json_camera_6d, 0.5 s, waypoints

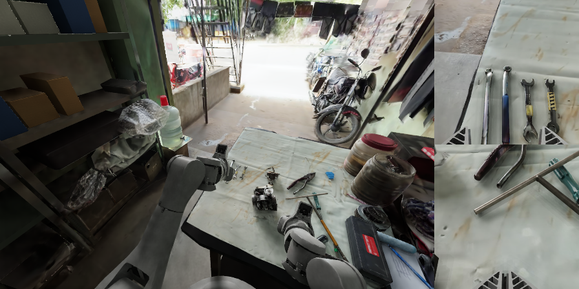R 306 306 654, 35 20 92, 87 30 -40, 2. L 42 117 750, 21 13 97, 96 17 -23, 59. Base. Camera 649, 0 -81 -59
{"right": {"position": [0.306, 0.306, 0.654], "rotation": [0.355, -0.932, 0.067, 0.867, 0.302, -0.397], "gripper": 0.002}, "left": {"position": [0.042, 0.117, 0.750], "rotation": [0.198, -0.976, 0.089, 0.957, 0.173, -0.235], "gripper": 0.059}, "base": [0.000, 0.000, 0.000]}

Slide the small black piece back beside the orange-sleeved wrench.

{"right": {"position": [0.302, 0.306, 0.654], "rotation": [0.317, -0.944, 0.093, 0.898, 0.267, -0.350], "gripper": 0.001}, "left": {"position": [0.043, 0.117, 0.750], "rotation": [0.197, -0.977, 0.087, 0.956, 0.171, -0.236], "gripper": 0.060}, "base": [0.000, 0.000, 0.000]}
